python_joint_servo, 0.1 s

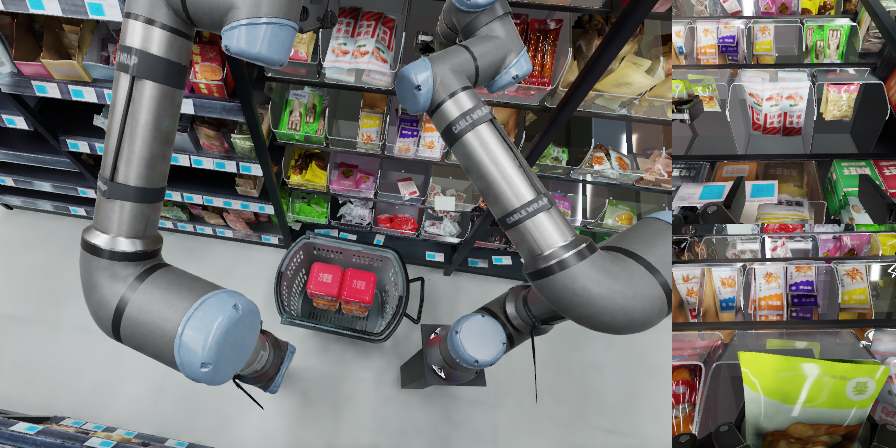R joints -60 -86 -82 -76 70 -146, 587 -224 1184, 54 -7 -84, 14 99 0, 77. L joints -111 -88 -52 -86 99 -190, 471 32 1407, 69 -10 -72, 14 99 0, 88. Camera -171 -4 1775, 47 2 -88, 3 -100 -1
right.servo_j([-1.039, -1.493, -1.434, -1.322, 1.227, -2.553])
right.gripper.move(0.077)
left.servo_j([-1.944, -1.531, -0.916, -1.504, 1.731, -3.311])
left.gripper.move(0.088)

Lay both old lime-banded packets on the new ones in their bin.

right.servo_j([-1.063, -1.524, -1.435, -1.249, 1.218, -2.587])
right.gripper.move(0.076)
